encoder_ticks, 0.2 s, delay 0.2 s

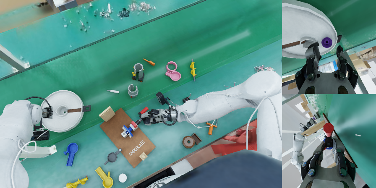R joints -3 -45 -54 -95 94 -35 14, 361 -81 53, 39 84 -37, -49 -15 -86, 25. L joints -16 -74 76 -53 135 5 26, 596 359 83, 32 13 -94, 34 91 24, 52. Camera 216 4 910, 29 -14 -95, -44 -90 0
2009,1532,1432,970,3113,1654,2202,25,1864,1207,2915,1444,3581,2110,2350,52

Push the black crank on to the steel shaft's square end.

2007,1523,1433,965,3112,1653,2189,22,1864,1207,2915,1444,3581,2110,2350,51
